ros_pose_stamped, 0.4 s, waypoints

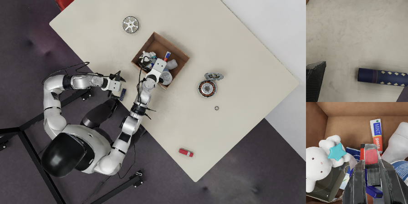R 493 -35 114, 77 18 -61, 15 -98 -11, 15. L 294 45 81, 24 -64 -73, -93 -38 2, 80. Camera 295 -150 1186, 4 3 -100, 60 -80 0
right_pose: {position: {x: 0.4929, y: -0.0347, z: 0.1144}, orientation: {x: -0.897, y: -0.042, z: -0.431, w: 0.082}}
right_gripper: {position: 0.0149}
left_pose: {position: {x: 0.2936, y: 0.0453, z: 0.0811}, orientation: {x: 0.773, y: -0.517, z: 0.300, w: 0.213}}
left_gripper: {position: 0.0803}

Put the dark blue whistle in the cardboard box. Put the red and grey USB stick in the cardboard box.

right_pose: {position: {x: 0.4924, y: -0.0337, z: 0.1020}, orientation: {x: -0.898, y: -0.047, z: -0.431, w: 0.074}}
right_gripper: {position: 0.0000}
left_pose: {position: {x: 0.2756, y: 0.0532, z: 0.0670}, orientation: {x: 0.767, y: -0.537, z: 0.285, w: 0.205}}
left_gripper: {position: 0.0800}
